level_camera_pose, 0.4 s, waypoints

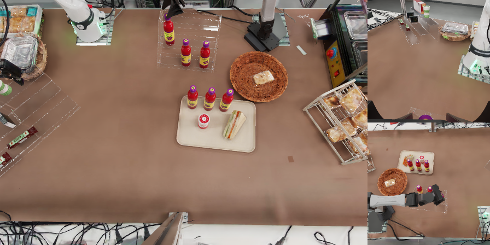R -87 771 798, -84 42 -34, -38 -1 92, 53. Camera 1049, -1 94 33, 100 1 0
R478693449416542466462499592053

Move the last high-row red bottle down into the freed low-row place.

R479699449419548465461501592053
